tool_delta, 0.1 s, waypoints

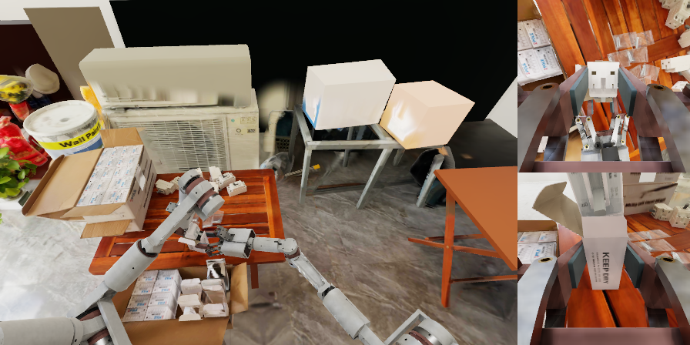R -195 755 437, -90 34 27, 28 0 96, 38. L -225 658 430, -27 93 26, 28 -19 94, 32. Base. Camera 818, 0 70 71, 100 0 0

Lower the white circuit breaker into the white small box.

R500499500500500500497 L501500505504501501488 B500500500
